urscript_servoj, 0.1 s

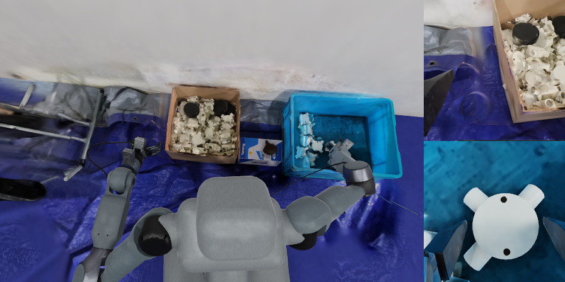R joints -19 36 -82 40 141 0 5, 417 -686 24, 38 -33 -86, -67 -74 0, 76. L joints 105 -44 -55 -125 -48 36 5, 413 334 361, 76 -21 -61, -25 -97 2, 101. Camera 19 40 1552, 30 0 -96, -4 -100 -1
servoj([-0.3343, 0.6369, -1.4386, 0.7036, 2.4550, -0.0071, 0.0936]) # right
rq_move(64) # right
servoj([1.8345, -0.7611, -0.9641, -2.1867, -0.8400, 0.6315, 0.0895]) # left
rq_move(0) # left

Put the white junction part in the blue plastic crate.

servoj([-0.3130, 0.6033, -1.4423, 0.7629, 2.4366, 0.0029, 0.1096]) # right
rq_move(61) # right
